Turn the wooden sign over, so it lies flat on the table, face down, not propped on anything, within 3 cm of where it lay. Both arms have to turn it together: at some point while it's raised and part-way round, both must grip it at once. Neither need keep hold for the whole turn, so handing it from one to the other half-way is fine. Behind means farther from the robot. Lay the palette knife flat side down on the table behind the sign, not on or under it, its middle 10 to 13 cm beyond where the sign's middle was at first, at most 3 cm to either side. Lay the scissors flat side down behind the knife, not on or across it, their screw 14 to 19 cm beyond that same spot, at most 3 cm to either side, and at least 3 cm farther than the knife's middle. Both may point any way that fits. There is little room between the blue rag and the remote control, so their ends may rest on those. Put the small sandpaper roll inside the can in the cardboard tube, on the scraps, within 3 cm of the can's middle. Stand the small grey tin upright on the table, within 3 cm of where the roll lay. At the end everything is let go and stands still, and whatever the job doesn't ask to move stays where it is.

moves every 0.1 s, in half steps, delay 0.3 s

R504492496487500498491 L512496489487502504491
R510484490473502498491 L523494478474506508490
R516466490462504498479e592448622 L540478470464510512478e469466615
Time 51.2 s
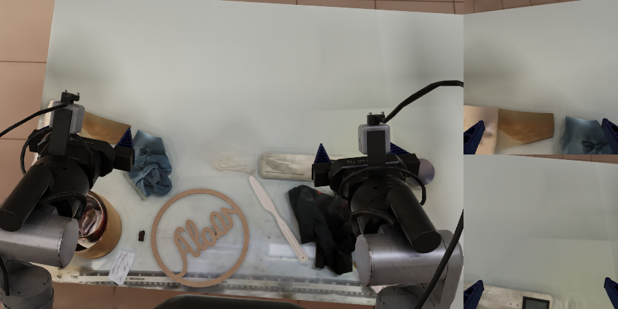C573 R553725325492561579599500510103e559717221 L444725333516559579598501480103e426718228

R520462486452504496483e709364629 L549478459453512515482e365396660
R527456488448502489476 L549474459452514519474
R536464477439504489483e649280606 L536484451444512526482e379284669
R543458478439508489476e572300592 L531482451443510527474e462302642
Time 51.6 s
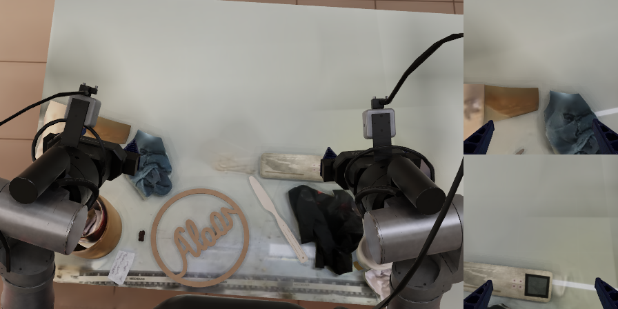C573 R554722322492577563600504509084e570708237 L451723327517576563597500475083e421711244

R537456487444508490483 L532476458446510524482e525344609
R524466491456504492483 L533478471459508517482
R521474493468504495490 L524484482470506512489
R513488496483504497495 L514494489483502505494
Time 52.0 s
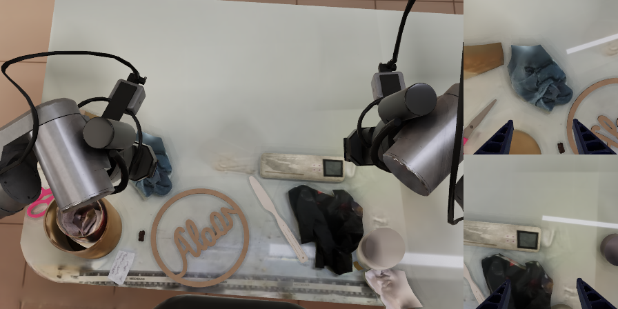C573 R559714317497596526600502506053e597672257 L462720315510596526594500465049e403678273

R507496502
hold
hold
hold
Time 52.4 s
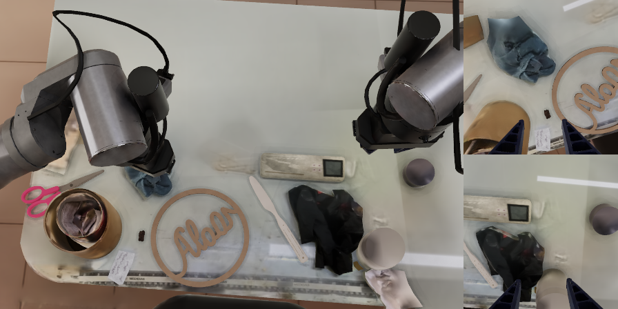C573 R562710315500600507600500504040e595657264 L466717312504600508592500461035e410666282

L496510487500512500506
L493520476499526501506
L487534460498540504500
L484542452498550504500e461484482
L481548446498554504500e457478481
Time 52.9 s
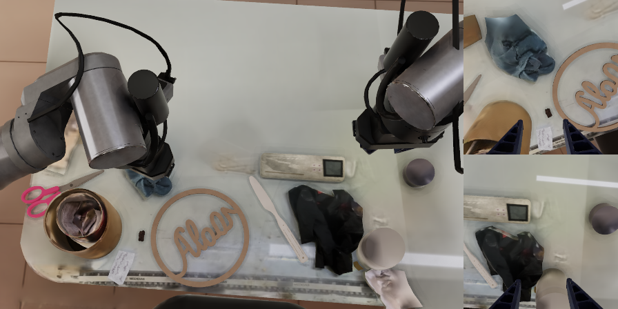C573 R562710315500600507600500504040e595657264 L466719310504600508590500456038e409666282

L478546449498552504500
L481546446497554503500
L483546447497554503500
L487550454498552504500e482492490
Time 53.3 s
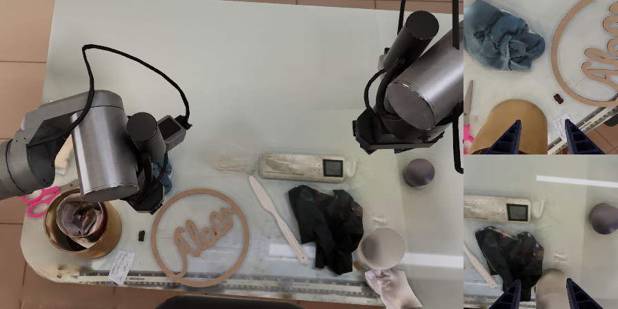C573 R562710315500600507600500504040e595657264 L463727300503600505568501427040e403665279

L488552462498552504500e487490493
L489556477498554504500
L495560486496554504500
L497552491497542503500
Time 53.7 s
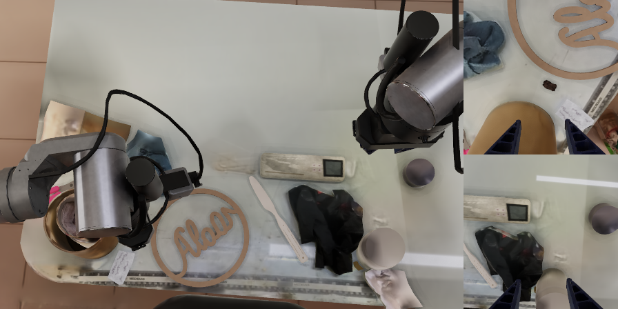C573 R562710315500600507600500504040e595657264 L459739290502600502529502404040e399667275

L499540496499530501500
L500522497499514501500
L501506499
hold
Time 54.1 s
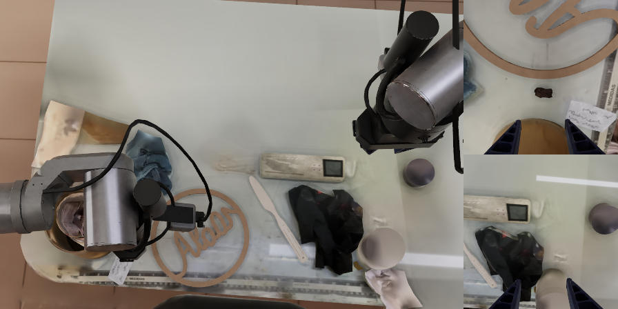C573 R562710315500600507600500504040e595657264 L458749288500600501496501400040e399669275

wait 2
L501520501
L501538501
L502538496
L500528497
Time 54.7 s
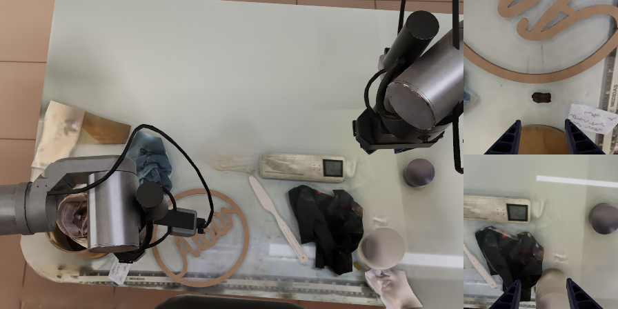C573 R562710315500600507600500504040e595657264 L459750288500600501495501400040e399670275

L501522499
L499522499
L501514499499502499460
L500506497500500500460
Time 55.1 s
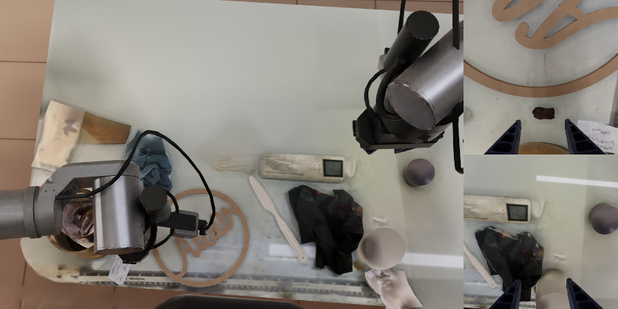C573 R562710315500600507600500504040e595657264 L459757288500600501496501400040e400674274

L501500499500500500475
L500500497500502500484
L500502497500502500484
L501502499500500500485
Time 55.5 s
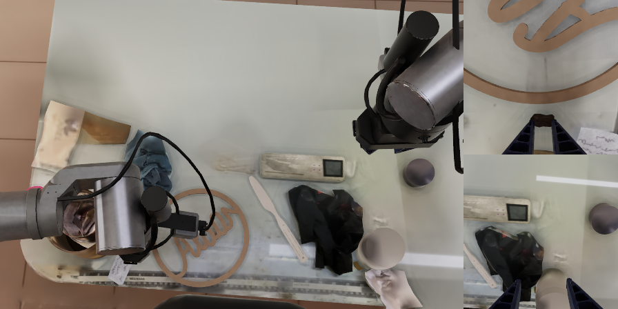C573 R562710315500600507600500504040e595657264 L459759289500600501496501400017e400674274

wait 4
L501476499
L504450499
L506426506501480499490
L506418506501458499490
L503426509503450500490
L501440507503450500490
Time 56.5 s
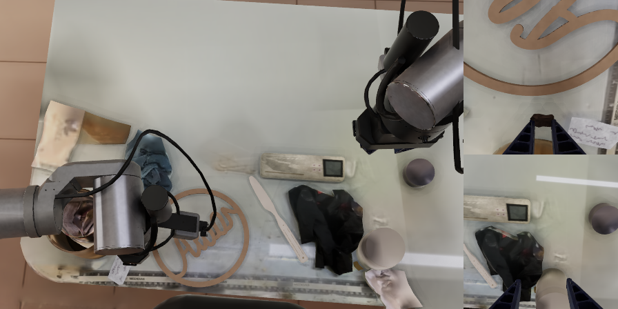C573 R562710315500600507600500504040e595657264 L460753287500600499499499400017e400672275

L500446506503450500490
L498446507503448500490e497456508
L494450508503448500490e493450507
L490454510503448500490
